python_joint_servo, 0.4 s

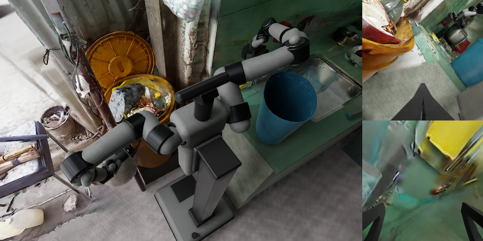R joints -35 115 -38 -101 -27 -49 -49, 326 -557 157, 3 -24 -97, 78 61 -13, 89. L joints 1 103 -59 -118 85 -26 -73, 256 203 21, 29 -96 0, -61 -18 77, 0. Torso joints 709. Base. Camera -309 272 991, 48 -27 -83, -50 -87 -1
right.servo_j([-0.614, 2.007, -0.656, -1.762, -0.476, -0.848, -0.856])
right.gripper.move(0.089)
left.servo_j([0.012, 1.801, -1.023, -2.065, 1.491, -0.455, -1.272])
left.gripper.move(0.000)
torso.move(0.709)
base.move(0.000, 0.000, 0.000)

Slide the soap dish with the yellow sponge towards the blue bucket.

right.servo_j([-0.539, 1.890, -0.617, -1.647, -0.603, -0.879, -0.719])
right.gripper.move(0.090)
